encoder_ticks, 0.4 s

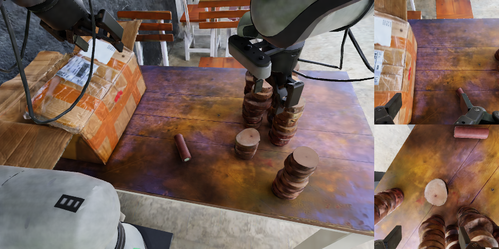R joints 41 -13 -8 -141 -2 128 -91, 378 -46 230, 0 1 -100, 81 58 1, 83. L joints 4 -64 6 -162 1 125 7, 350 339 385, 47 -1 -88, 0 -100 2, 88. Camera -38 25 617, 61 23 -76, 22 -97 -11
2510,1899,1956,448,2020,3506,1007,83,2092,1324,2113,206,2060,3474,2126,88

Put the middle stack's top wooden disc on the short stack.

2481,1924,1909,477,1996,3488,865,83,2092,1324,2113,206,2060,3474,2126,88
